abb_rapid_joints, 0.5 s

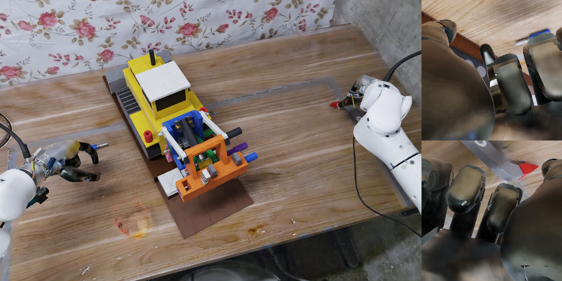R joints -44 -38 -10 -96 -49 -57 39, 606 -486 86, 50 24 -83, -45 89 -1, 33, tips 50 -132 244, 52 -176 243, 48 -134 149, 70 -130 139, 78 -143 115. L joints 38 61 32 -95 10 1 -25, 580 239 102, -1 -49 -87, 99 12 -8, 33, tips -27 136 239, -27 176 239, -7 147 143, 14 148 139, 24 161 123. Camera 64 92 893, 54 -16 -83, -29 -96 0
T_ROB_R: MoveAbsJ [-44.3,-37.6,-9.6,-95.8,-49.4,-57.4,39.1], vmax, fine, tool0;
T_ROB_R: g_MoveTo 32.9;
T_ROB_R: Set_thumb [50.1,-131.9,243.8];
T_ROB_R: Set_index [52.2,-176.0,242.8];
T_ROB_R: Set_middle [48.3,-134.0,149.2];
T_ROB_R: Set_ring [70.3,-130.1,139.1];
T_ROB_R: Set_little [78.3,-142.9,115.4];
T_ROB_L: MoveAbsJ [37.9,61.4,32.4,-94.6,9.9,0.8,-25.3], vmax, fine, tool0;
T_ROB_L: g_MoveTo 32.5;
T_ROB_L: Set_thumb [-26.6,135.6,239.4];
T_ROB_L: Set_index [-26.5,176.4,239.4];
T_ROB_L: Set_middle [-6.8,147.5,142.7];
T_ROB_L: Set_ring [13.8,148.2,139.1];
T_ROB_L: Set_little [24.2,161.2,122.7];

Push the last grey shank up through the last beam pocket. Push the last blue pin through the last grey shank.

T_ROB_R: MoveAbsJ [-44.3,-37.4,-9.5,-95.7,-49.6,-57.2,39.2], vmax, fine, tool0;
T_ROB_R: g_MoveTo 35.3;
T_ROB_R: Set_thumb [50.3,-132.5,243.6];
T_ROB_R: Set_ring [70.2,-130.1,139.0];
T_ROB_L: MoveAbsJ [33.8,55.0,39.5,-88.9,25.7,3.0,-16.6], vmax, fine, tool0;
T_ROB_L: g_MoveTo 35.4;
T_ROB_L: Set_index [-26.4,176.1,239.3];
T_ROB_L: Set_middle [-6.8,147.5,142.6];
